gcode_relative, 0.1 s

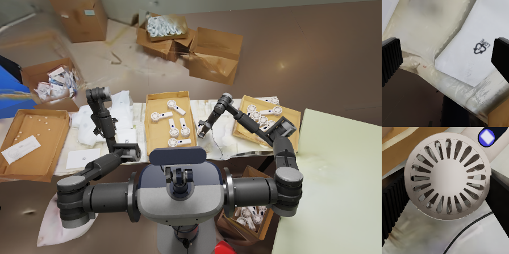R 471 -128 57, 12 20 -97, 86 -52 0, 57. L 448 421 142, -6 3 -100, 65 -76 -6, 74. Camera -193 -22 1318, 49 -3 -87, -4 -100 0

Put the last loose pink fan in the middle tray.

T1 G91 G1 X0.0 Y-1.1 Z12.1 A0.0 B0.0 C0.0 S16.5
